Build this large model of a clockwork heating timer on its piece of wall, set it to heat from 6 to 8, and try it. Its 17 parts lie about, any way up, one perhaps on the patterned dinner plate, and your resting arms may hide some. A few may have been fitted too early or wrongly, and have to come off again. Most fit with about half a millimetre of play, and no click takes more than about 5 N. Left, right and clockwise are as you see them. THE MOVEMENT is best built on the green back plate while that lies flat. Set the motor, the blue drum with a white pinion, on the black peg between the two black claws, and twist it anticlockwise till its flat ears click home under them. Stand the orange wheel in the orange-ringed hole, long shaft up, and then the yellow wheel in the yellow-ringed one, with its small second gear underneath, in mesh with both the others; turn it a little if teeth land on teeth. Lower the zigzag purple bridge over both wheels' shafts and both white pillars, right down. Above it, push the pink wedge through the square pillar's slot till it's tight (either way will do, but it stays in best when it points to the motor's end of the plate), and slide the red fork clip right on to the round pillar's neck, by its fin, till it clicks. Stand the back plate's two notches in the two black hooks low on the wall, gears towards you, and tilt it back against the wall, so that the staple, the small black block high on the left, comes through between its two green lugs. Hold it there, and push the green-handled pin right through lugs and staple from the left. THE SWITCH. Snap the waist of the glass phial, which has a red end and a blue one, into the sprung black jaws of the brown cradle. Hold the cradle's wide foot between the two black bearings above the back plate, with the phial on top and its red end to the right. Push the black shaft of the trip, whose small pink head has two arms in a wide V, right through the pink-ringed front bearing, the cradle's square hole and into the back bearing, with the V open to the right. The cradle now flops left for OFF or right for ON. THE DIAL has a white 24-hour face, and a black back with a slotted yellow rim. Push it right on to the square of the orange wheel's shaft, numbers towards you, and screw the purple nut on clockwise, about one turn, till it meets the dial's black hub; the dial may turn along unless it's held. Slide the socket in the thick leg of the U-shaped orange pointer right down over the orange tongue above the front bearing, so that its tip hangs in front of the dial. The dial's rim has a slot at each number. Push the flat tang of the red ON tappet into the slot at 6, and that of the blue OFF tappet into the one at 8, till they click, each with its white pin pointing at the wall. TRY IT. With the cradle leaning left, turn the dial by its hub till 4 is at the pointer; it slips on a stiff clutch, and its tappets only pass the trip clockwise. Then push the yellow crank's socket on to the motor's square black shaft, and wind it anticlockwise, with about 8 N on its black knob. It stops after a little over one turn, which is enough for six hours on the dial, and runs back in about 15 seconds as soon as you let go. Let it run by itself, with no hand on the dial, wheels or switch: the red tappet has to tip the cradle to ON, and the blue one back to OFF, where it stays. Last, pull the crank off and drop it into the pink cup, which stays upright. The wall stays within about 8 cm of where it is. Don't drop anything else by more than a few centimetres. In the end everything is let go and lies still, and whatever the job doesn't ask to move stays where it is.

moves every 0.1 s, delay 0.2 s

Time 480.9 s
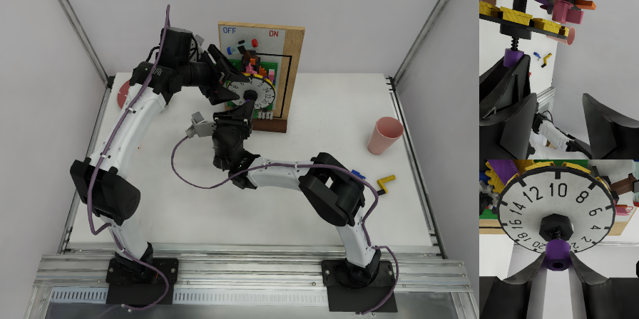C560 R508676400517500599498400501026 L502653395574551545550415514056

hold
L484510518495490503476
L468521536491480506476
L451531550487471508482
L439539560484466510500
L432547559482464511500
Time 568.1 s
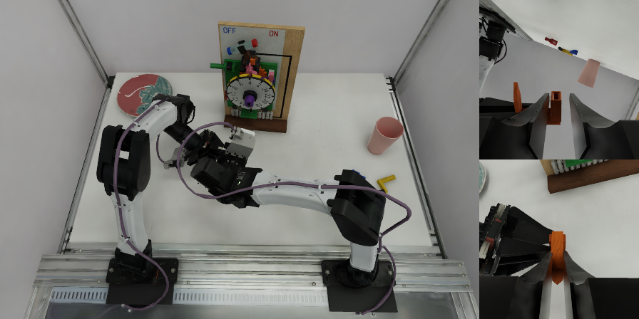C560 R494698371507538592595527482013 L491708375568567469508535593025

L491492503
L482484507
L474476511
L469471513
L476479509
L485490500
L493500494496502500500
L496503495497502500500
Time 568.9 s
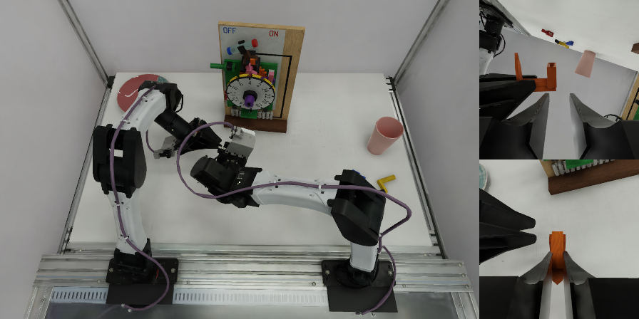C560 R493697372507537593594528482013 L484699380568567472507532594025

L496503498
L496502499
L497502500
L498501500
hold
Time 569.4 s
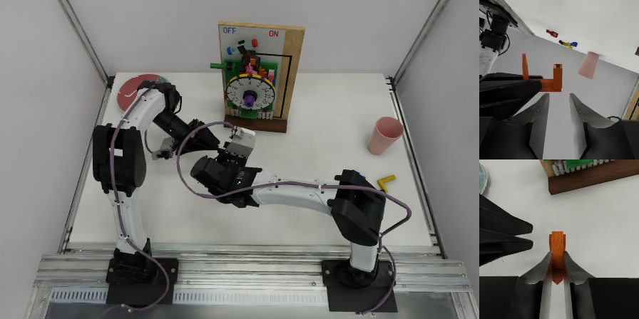C560 R493697372507537593594528482013 L484700378568566468509535593025

L499499501
L499499502
L499500502
L499500501
hold
